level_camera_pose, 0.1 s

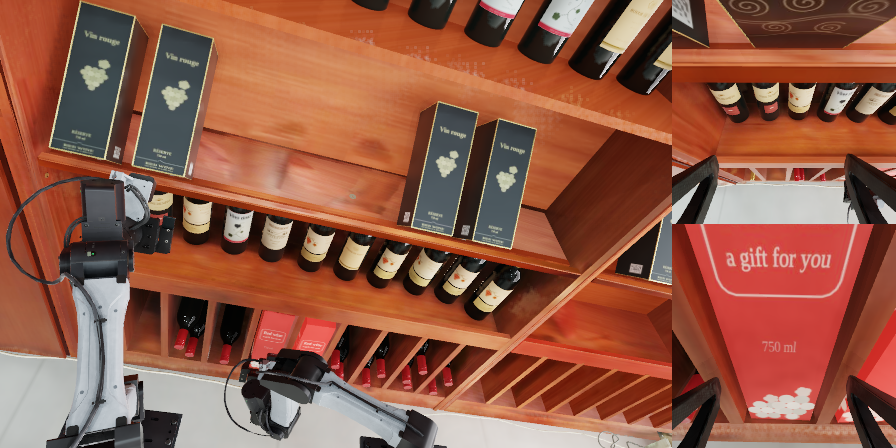R 127 1200 610, 1 22 98, 100 -2 0, 98. L -202 645 575, 1 52 85, 100 -1 -1, 98. Camera 1324, 19 68 71, 96 -27 0
R532800403501522598600498500098 L449661394501552585600499499098

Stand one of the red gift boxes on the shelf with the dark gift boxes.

R532801403501522598600498499098
